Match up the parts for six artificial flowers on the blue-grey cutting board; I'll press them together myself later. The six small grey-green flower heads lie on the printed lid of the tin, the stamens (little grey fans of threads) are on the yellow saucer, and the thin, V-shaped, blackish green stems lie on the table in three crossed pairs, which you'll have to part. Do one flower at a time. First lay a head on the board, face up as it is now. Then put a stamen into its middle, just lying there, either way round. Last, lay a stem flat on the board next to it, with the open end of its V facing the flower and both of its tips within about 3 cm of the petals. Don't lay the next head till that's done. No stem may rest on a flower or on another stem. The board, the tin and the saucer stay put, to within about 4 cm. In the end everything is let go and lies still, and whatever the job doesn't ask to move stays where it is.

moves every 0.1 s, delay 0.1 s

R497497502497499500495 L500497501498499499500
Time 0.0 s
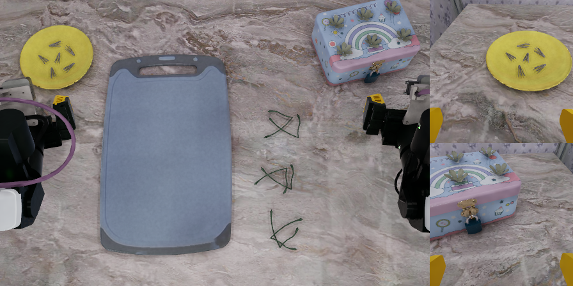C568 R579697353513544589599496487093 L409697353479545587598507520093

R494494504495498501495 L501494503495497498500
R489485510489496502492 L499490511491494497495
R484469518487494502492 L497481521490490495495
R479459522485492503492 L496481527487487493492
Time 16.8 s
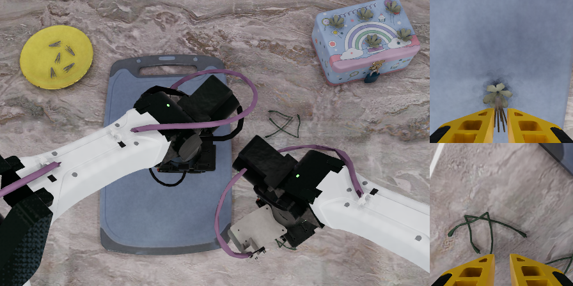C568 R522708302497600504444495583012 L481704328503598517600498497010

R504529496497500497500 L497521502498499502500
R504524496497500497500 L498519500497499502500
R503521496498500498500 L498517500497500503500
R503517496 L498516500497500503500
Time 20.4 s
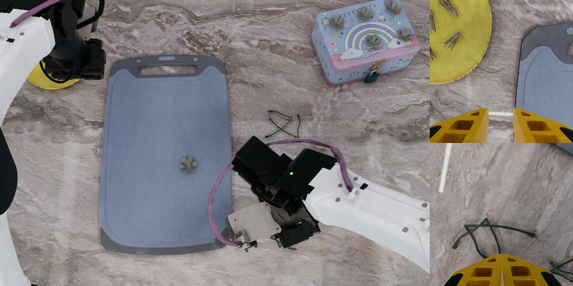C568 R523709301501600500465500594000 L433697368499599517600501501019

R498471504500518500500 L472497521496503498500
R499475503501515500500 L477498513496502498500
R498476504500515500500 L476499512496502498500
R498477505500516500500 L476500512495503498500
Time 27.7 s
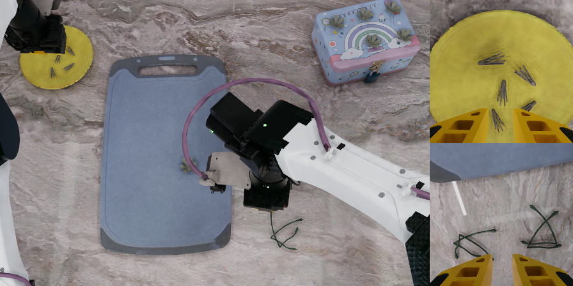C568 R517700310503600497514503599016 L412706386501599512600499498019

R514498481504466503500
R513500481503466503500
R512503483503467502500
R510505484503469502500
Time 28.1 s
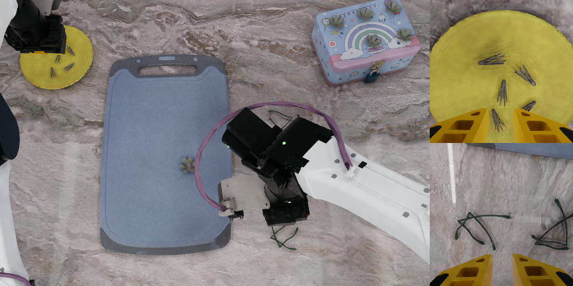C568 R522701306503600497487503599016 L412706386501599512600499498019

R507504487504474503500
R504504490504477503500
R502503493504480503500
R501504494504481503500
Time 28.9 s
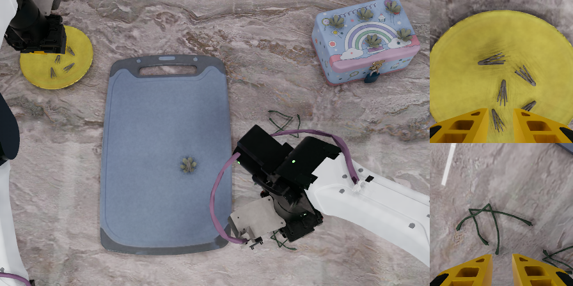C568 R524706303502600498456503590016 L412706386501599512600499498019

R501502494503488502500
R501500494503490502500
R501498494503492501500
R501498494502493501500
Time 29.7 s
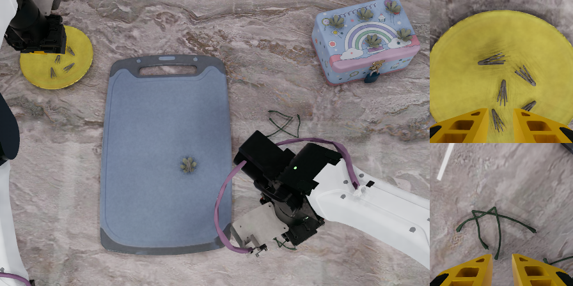C568 R524707301501600499448501585016 L412706386501599512600499498019

R500498500
hold
hold
hold
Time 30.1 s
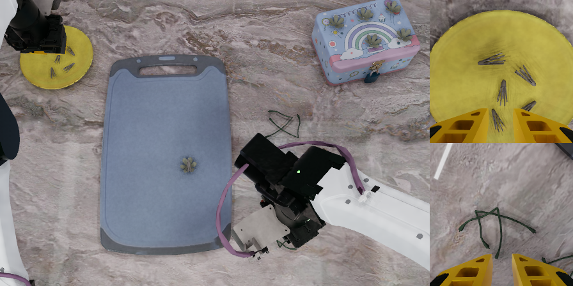C568 R524707301500600500446500584016 L412706386501599512600499498019

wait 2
R496506503502500501500
R492511507503500503500
R493517506503500503500
R495520505
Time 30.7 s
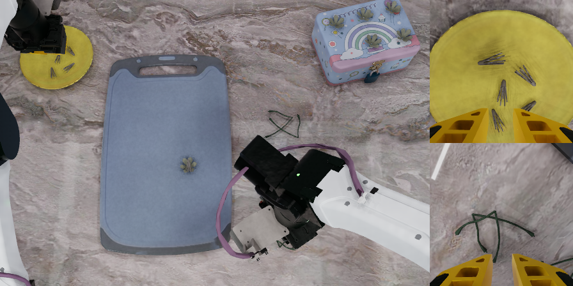C568 R523708301498600502445497584016 L412706386501599512600499498019

R497518503
R498518501499500498500
R500517500498500497500
R502518498497500497500
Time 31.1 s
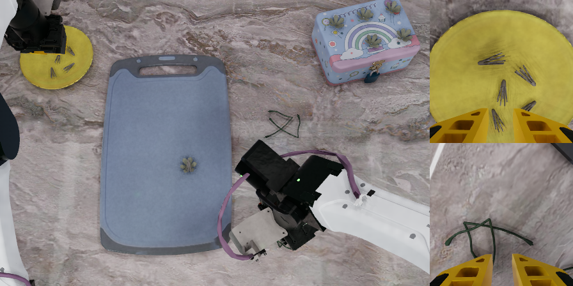C568 R523711302496600504445495583016 L412706386501599512600499498019

R504517498497501497500
R504517497497501497500
R504517497497501496500
R504515497497501496500
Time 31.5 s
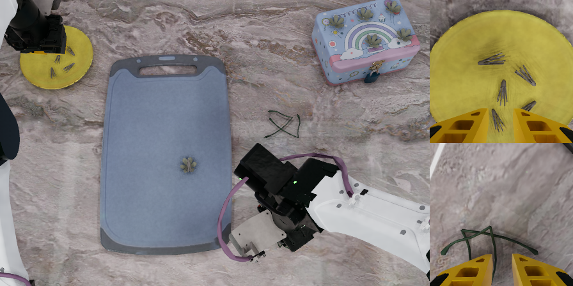C568 R523714301497600503445496583016 L412706386501599512600499498019

R504514497497501497500
R504511498497501497500
R503510498497501497500
R503509499497501497500
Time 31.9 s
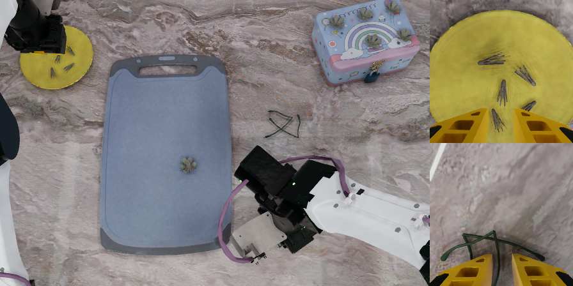C568 R523716301498600503445497583016 L412706386501599512600499498019

R502509499498501497500
R502508499498501498500
R502508499498501498500
R502507499498501498500
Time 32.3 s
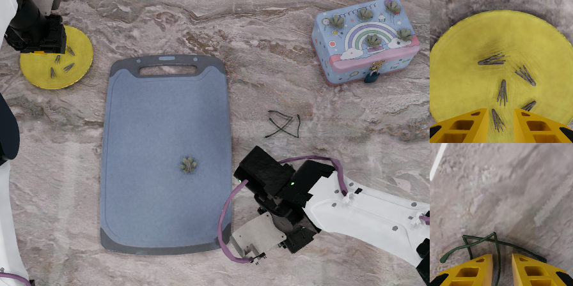C568 R523716301498600502445497583016 L412706386501599512600499498019

R502507499
R502507499498501498500
R502507499
R502507499
R502507499
R502507499
R502507499
R502507499
R502507499
R502507499498501498495
R502507499498501498495
R502507499498501498494
R502507500498501498495
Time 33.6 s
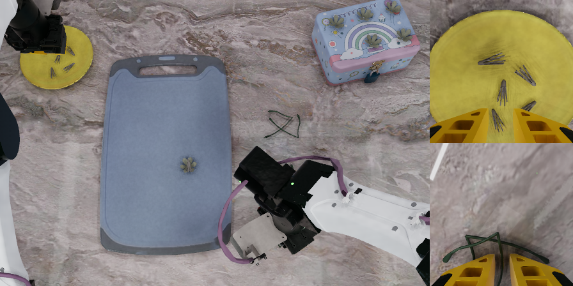C568 R524716300499600501445498583010 L412706386501599512600499498019

R502507500499501498495
R501507502499501499495
R500507503
R500507503
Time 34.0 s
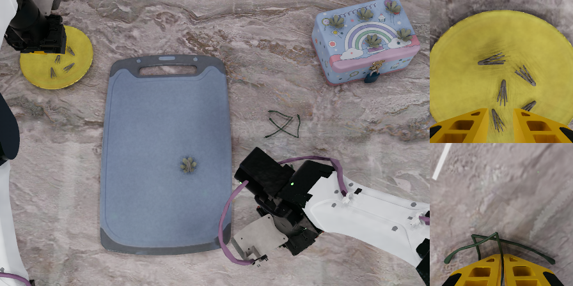C568 R524716300500600500445500583002 L412706386501599512600499498019

R500498503
R500490502500502499506
R499482503500509499500
R499475504500516500500
R499468504500522500500
R500464503500527500500
R500462504499529500500
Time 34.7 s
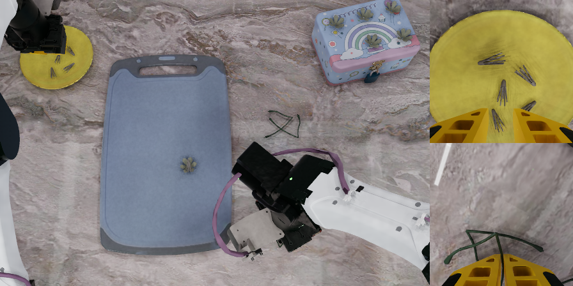C568 R523712301500600501455499589002 L412706386501599512600499498019

R499462506499531499500
R497465508499532499500
R495468509498532499500
R494474511498532499500
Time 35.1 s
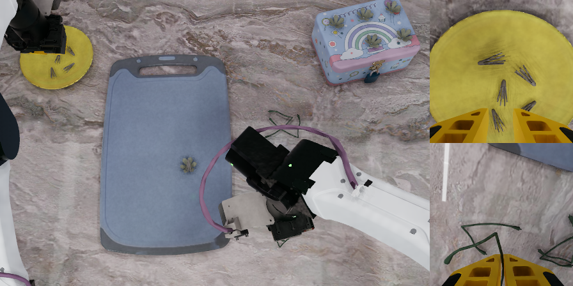C568 R520703303498600502479498598002 L412706386501599512600499498019

R492480513497532498500
R491488514496532497500
R490492516496532497500
R490494517497532497500
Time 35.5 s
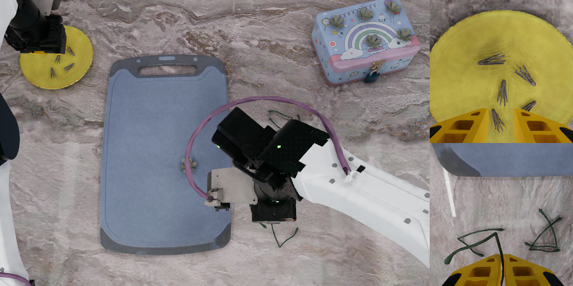C568 R515698308498600502506498600002 L412706386501599512600499498019

R489495519497533498500
R489496520497533498500
R489497521497533498500
R489497520497533498500
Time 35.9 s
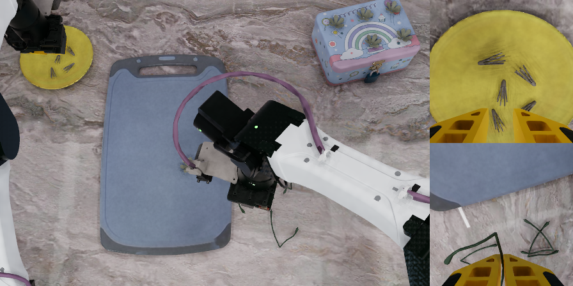C568 R509698313498600501532499595002 L412706386501599512600499498019

R489497520498533498500
R489497520498533498500
R489498520497533498500
R490498521497533498500
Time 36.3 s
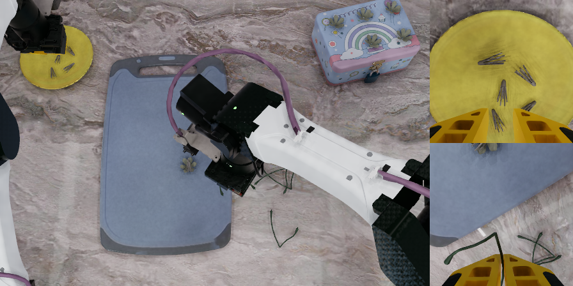C568 R503698319498600501557500582002 L412706386501599512600499498019

R491499521497533498500
R491499520497533498500
R491500520497533498500
R491502519497533498500
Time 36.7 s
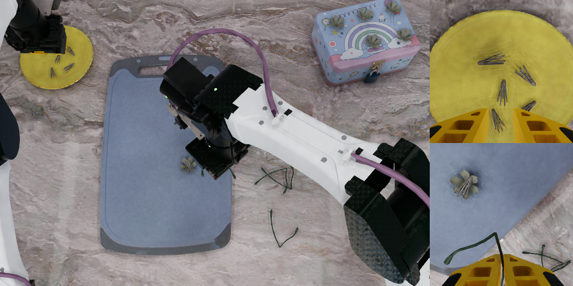C568 R497698326497600501577501564002 L412706386501599512600499498019

R492504519497533498500
R494508518496532497500
R496509516496530497500
R499509512497525497500
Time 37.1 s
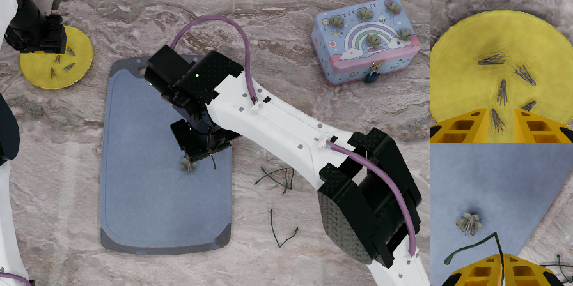C568 R491700331497600501591502541002 L412706386501599512600499498019

R503509508497522497500
R505509507497519498500
R504509507498517498500
R504509508498516498500
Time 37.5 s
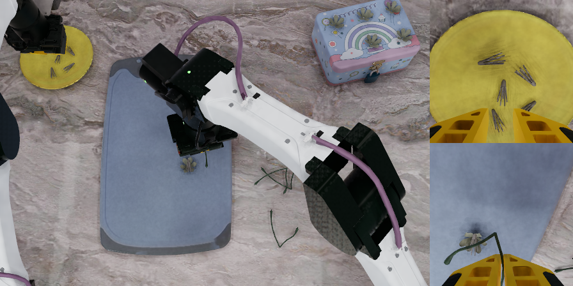C568 R489703333498600500597502524002 L412706386501599512600499498019

R503507508498514499500
R502508509499513499500
R503508508499513499500
R502507508500512500500
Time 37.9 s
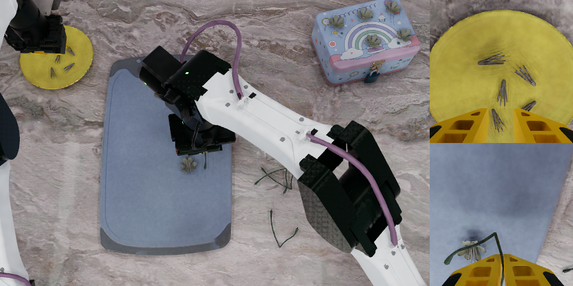C568 R489705333499600499599501515002 L412706386501599512600499498019

R502505508500509500500
R502504509500507500500
R503504508500506500500
R503504508500505500500
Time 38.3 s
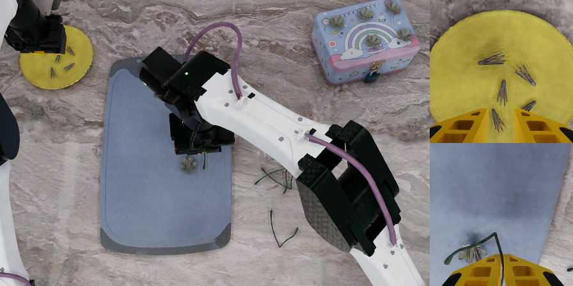C568 R489706333499600499600501510002 L412706386501599512600499498019

R503504508500505500500
R502504507500504500500
R500502506
R498499504
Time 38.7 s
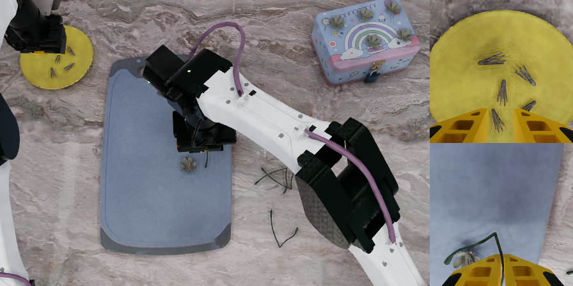C568 R490707334500600498600500506002 L412706386501599512600499498019

R497497502
R499497500
hold
hold
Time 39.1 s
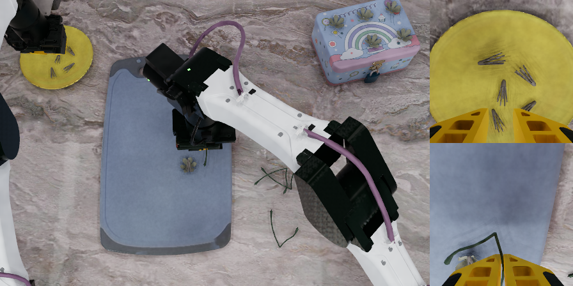C568 R490707335500600499600501505002 L412706386501599512600499498019

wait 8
R497504503501499501500
R493510506502499502500
R495517506
R497524503
R502527498498499498500
R505526496497499496500
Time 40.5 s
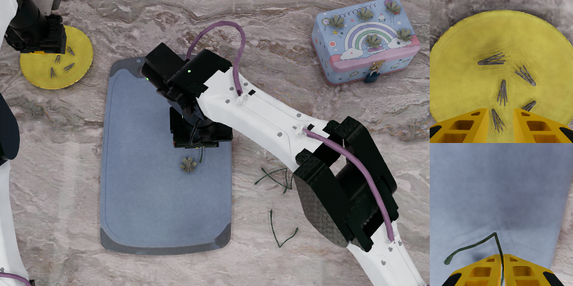C568 R488709337496600502600504505002 L412706386501599512600499498019

R505522496497499496500
R505521495497499496500
R505519495497499496500
R505518495497499496500
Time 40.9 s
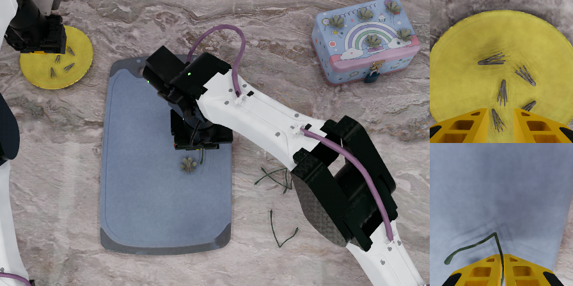C568 R488710336497600501600503505002 L412706386501599512600499498019

R505518495497499496500
R505518495497499496500
R505516496497499497514
R504510497498499498513
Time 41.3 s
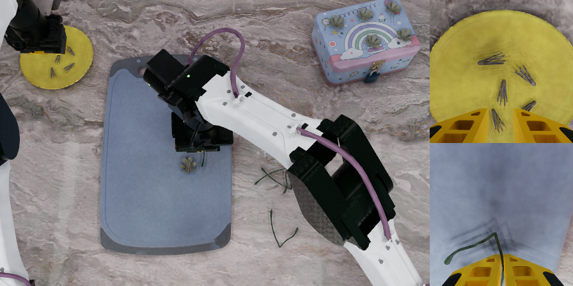C568 R489713336499600500600502505004 L412706386501599512600499498019

R501503499499499499508
hold
hold
hold
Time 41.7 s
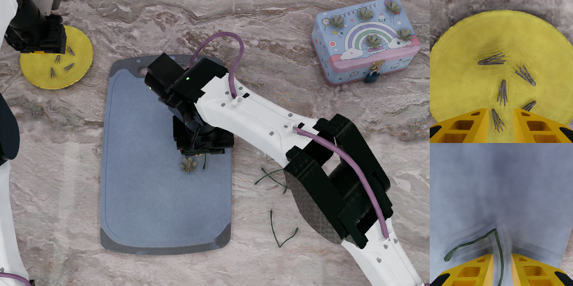C568 R489715335500600499600501505014 L412706386501599512600499498019

R500492501
R500484501
R503465503502500500500
R506448505504500500500
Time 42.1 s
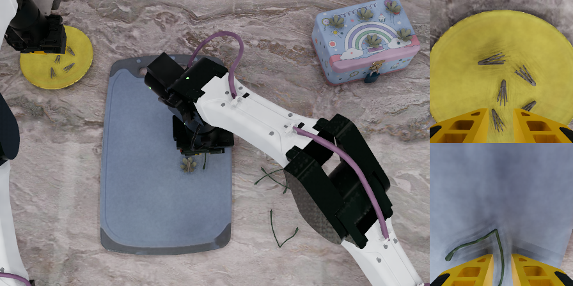C568 R489714336499600499600501506014 L412706386501599512600499498019

R520438514506500500530
R533432521507499500530
R532440518506500500515
R534443522508500501500
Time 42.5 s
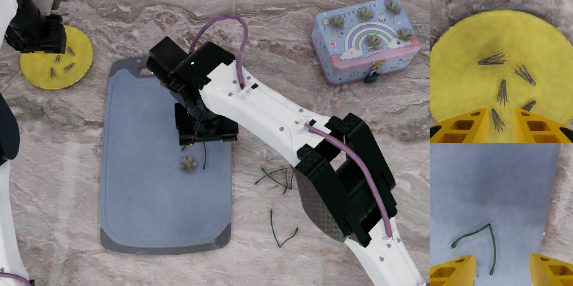C568 R493706340500600501600500507044 L412706386501599512600499498019

R532450522508499502500
R534454522508498502500
R538456526508498502500
R540456527509498502500
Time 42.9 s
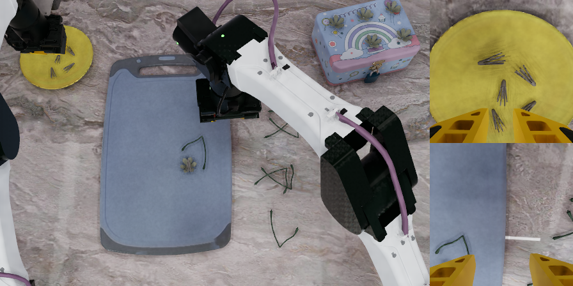C568 R502700348500600505600500507044 L412706386501599512600499498019

R539457526509498501500
R537457526509498502500
R536457526510497502500
R535454528511497503500
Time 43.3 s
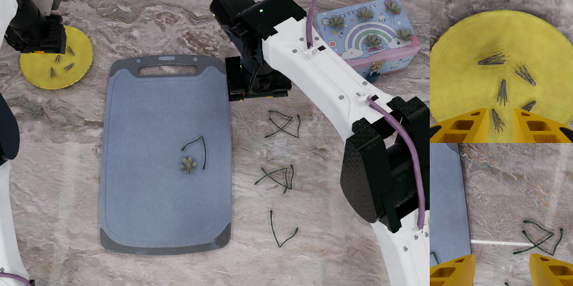C568 R514697356500600508600499507044 L412706386501599512600499498019

R534451530512497503500
R533449532513497503500
R533450531513497503500
R535456528511497502500
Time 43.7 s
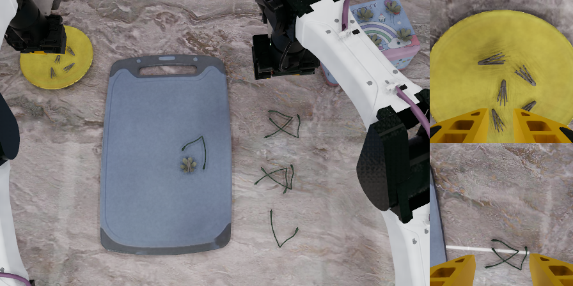C568 R525693366499599514600500509044 L412706386501599512600499498019

R536461527510498502500
R535465527509498502500
R535472527509497502500
R534482526508497502500
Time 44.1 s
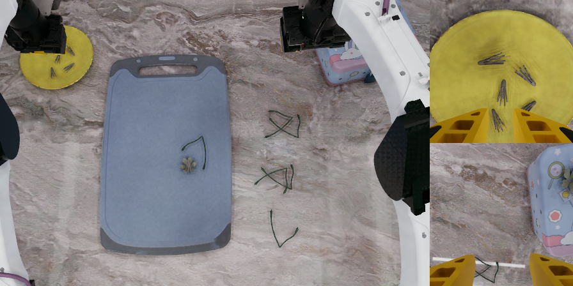C568 R537685376498597523600500509044 L412706386501599512600499498019

R532491525506497502500
R518492520505497502500
R511495522507497503500
R506496521507497504500
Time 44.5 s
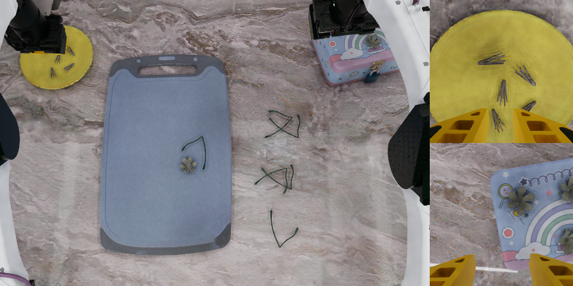C568 R548686381500597525599497510044 L412706386501599512600499498019

R507497522508497504500
R509500522507498504500
R508499520507499505500
R503496516506499505500
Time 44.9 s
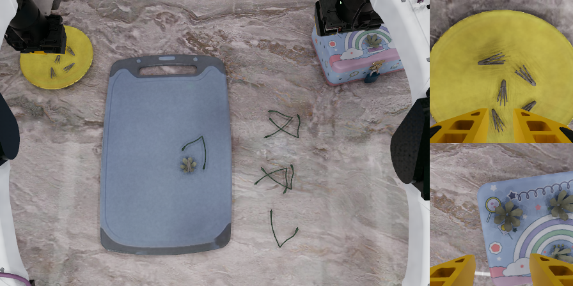C568 R552688385500596527599497512044 L412706386501599512600499498019

R498497513505499505500
R496500511504499505500
R496502511504499505500
R496502510504499504500
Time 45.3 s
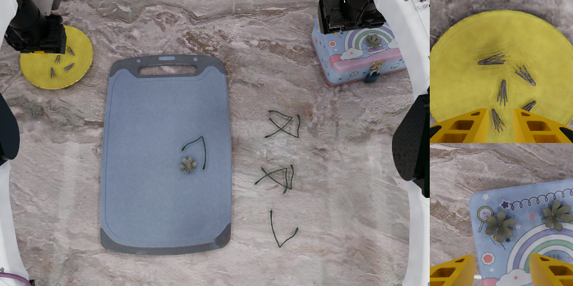C568 R553689387500596529599497512044 L412706386501599512600499498019

R497503509504499504500
R498502508503499504500
R498500507503499504500
R498497507504500504500
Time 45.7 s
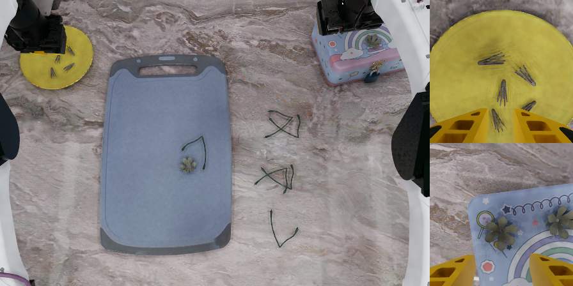C568 R553692388499596529599497513044 L412706386501599512600499498019

R498495507504500505500
R498494506503500505500
R498491506504500505500
R498491506503500504500
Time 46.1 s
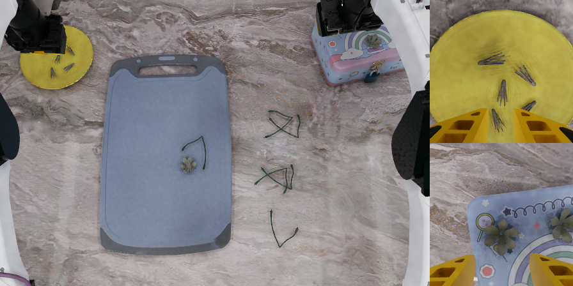C568 R553693389498595530599498513044 L412706386501599512600499498019

R497492505503500503500
R497493503
R498493502
R499493502
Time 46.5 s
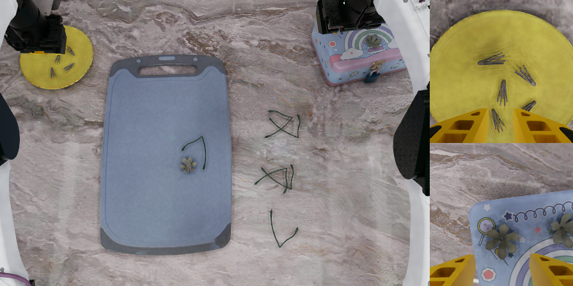C568 R552692390496595531599500513044 L412706386501599512600499498019

R500494501
R500494500
R500494500
R500494500
R500494500
R500494500
R500494500
R500494500
R500495500
R500495500
R500495500
R500495500
R500496500
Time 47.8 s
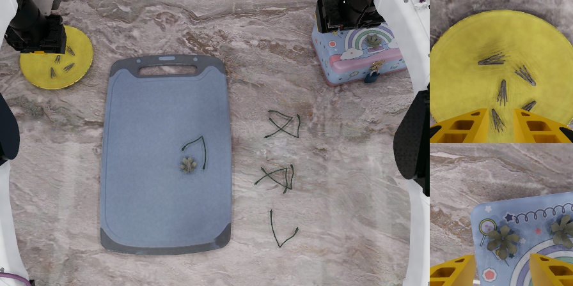C568 R552692390495595532599501513044 L412706386501599512600499498019

hold
hold
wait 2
R500506503501500500500 L501506505503500500500
R500510505 L502512510504499500500
